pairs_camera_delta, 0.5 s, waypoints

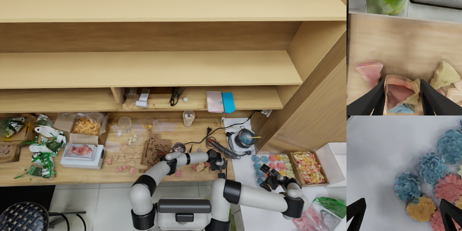R 579 410 1252, -25 33 91, 71 -58 41, 89. L 287 354 1342, 0 56 83, -99 10 -7, 41. Camera 1346, 1 -55 -83

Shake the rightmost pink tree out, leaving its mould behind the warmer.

R: position x=+0 y=+0 z=+0 | L: position x=-3 y=-2 z=+3 rotation rx=+0.6 ry=-0.8 rz=+0.3 grip=-4
